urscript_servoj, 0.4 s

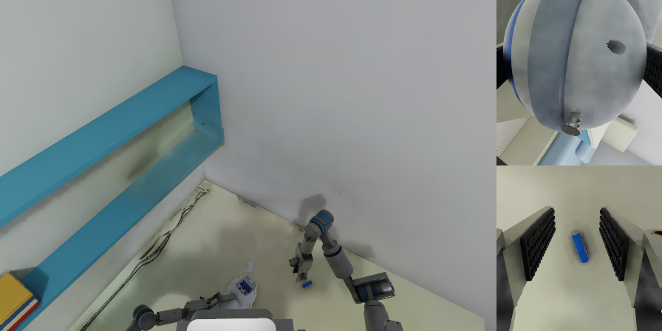R joints 149 -71 -120 -91 56 134 -53, 365 -253 127, -7 3 -100, 99 13 -7, 36. L joints 84 54 123 108 -75 -46 127, 272 40 66, 28 -81 -51, 39 -39 84, 88. Camera -64 -27 1299, 69 -1 -73, -2 -100 0
servoj([2.6041, -1.2434, -2.0939, -1.5845, 0.9692, 2.3398, -0.9304]) # right
rq_move(156) # right
servoj([1.4618, 0.9442, 2.1482, 1.8845, -1.3156, -0.7958, 2.2191]) # left
rq_move(15) # left

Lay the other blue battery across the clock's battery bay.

servoj([2.5234, -1.0481, -2.1740, -1.6931, 1.0120, 2.1751, -1.2333]) # right
rq_move(119) # right
servoj([1.4615, 0.9460, 2.1488, 1.8843, -1.3090, -0.8036, 2.2102]) # left
rq_move(127) # left
